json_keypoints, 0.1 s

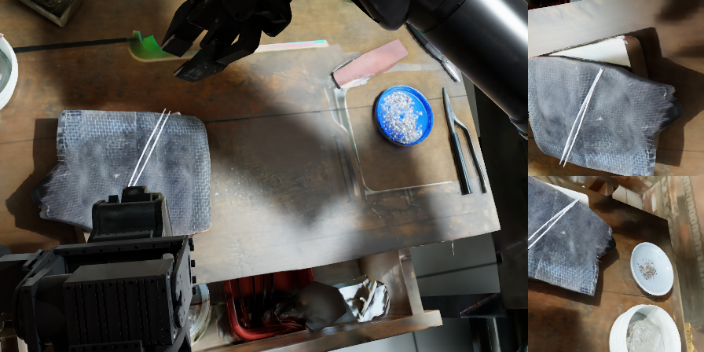R 416 47 134, -37 60 -71, 92 17 -34, 29. L 253 106 135, 33 -29 -90, 94 -1 34, 29. Camera 178 178 730, 17 -30 -94, -18 -95 27
{"right": {"points": [460.7, -24.8, 219.5, 393.2, 42.8, 142.9, 438.6, 51.1, 126.0]}, "left": {"points": [213.8, 140.1, 243.2, 276.0, 105.2, 143.7, 230.0, 105.8, 126.8]}}

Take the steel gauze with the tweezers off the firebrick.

{"right": {"points": [459.0, -20.7, 216.1, 391.7, 46.8, 139.4, 436.4, 55.1, 122.7]}, "left": {"points": [212.9, 139.8, 239.6, 275.2, 104.6, 140.3, 229.9, 105.2, 123.4]}}
